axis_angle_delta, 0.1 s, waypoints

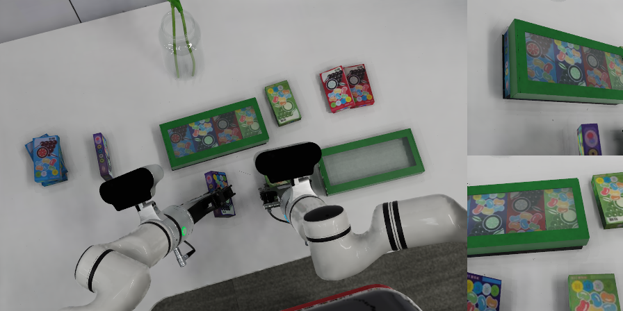R 328 -87 42, 41 -1 -91, -3 -100 -1, 45. L 339 37 67, 36 -49 -80, -2 -86 51, 15. Camera 130 57 1077, 26 -7 -96, -27 -96 0

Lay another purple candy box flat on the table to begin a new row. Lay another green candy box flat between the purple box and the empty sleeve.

right position: 0.0 0.0 -1.0; rotation: -0.70 -0.27 0.66 0.2; gripper: 3.8
left position: 0.1 0.1 -1.0; rotation: -0.67 0.21 -0.71 0.1; gripper: 0.9
